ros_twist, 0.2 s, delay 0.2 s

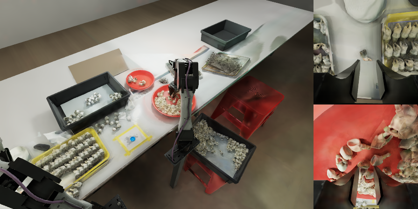R 317 -480 22, 0 1 -100, -100 6 0, 28. L 374 446 134, 50 7 -86, -8 -99 -13, 31. Camera -211 120 837, 50 -42 -76, -65 -76 0

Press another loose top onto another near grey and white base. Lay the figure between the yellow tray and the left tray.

right_twist: {linear: {x: 0.000, y: 0.000, z: 0.000}, angular: {x: 0.00, y: 0.00, z: 0.00}}
right_gripper: {position: 0.027}
left_twist: {linear: {x: 0.002, y: -0.104, z: 0.018}, angular: {x: -0.02, y: 0.03, z: -0.22}}
left_gripper: {position: 0.030}
